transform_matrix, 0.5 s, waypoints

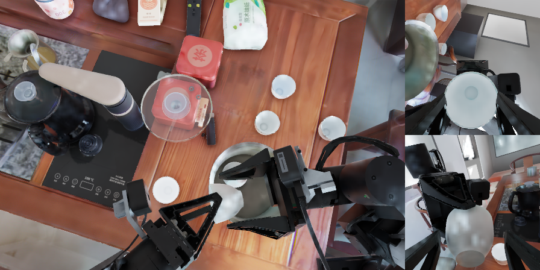R 173 -9 225, -7 100 1, 96 7 -26, 71. L 163 23 229, 60 -78 -19, 27 -2 96, 55. Camera 173 38 630, 24 -2 -97, -6 -100 1
right matrix: 0.261 0.963 -0.072 0.173 0.012 0.071 0.997 -0.009 0.965 -0.261 0.007 0.225; gripper: 0.071
left matrix: 0.752 0.271 0.601 0.163 0.629 -0.022 -0.777 0.023 -0.197 0.962 -0.187 0.229; gripper: 0.055

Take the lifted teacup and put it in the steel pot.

right matrix: 0.266 0.961 -0.072 0.173 0.017 0.070 0.997 -0.008 0.964 -0.267 0.002 0.225; gripper: 0.056
left matrix: 0.753 0.271 0.600 0.163 0.628 -0.022 -0.778 0.024 -0.198 0.962 -0.187 0.229; gripper: 0.049
